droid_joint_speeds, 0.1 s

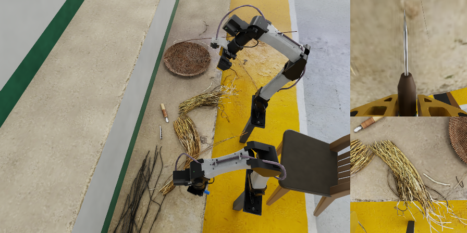R joints -13 75 95 -83 -9 -10, 271 -266 307, 47 5 -88, 0 -100 -6, 94. L joints 13 98 60 -58 1 27, 253 289 43, -10 -4 -99, -22 -97 6, 14. Camera 292 605 1153, 12 -51 -85, -97 -23 0

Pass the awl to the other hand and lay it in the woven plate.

[-0.01, -0.04, -0.15, 0.04, -0.25, 0.09, 0.09, 0.08, -0.09, 0.45, -0.60, 0.34, 0.03, 1.00]
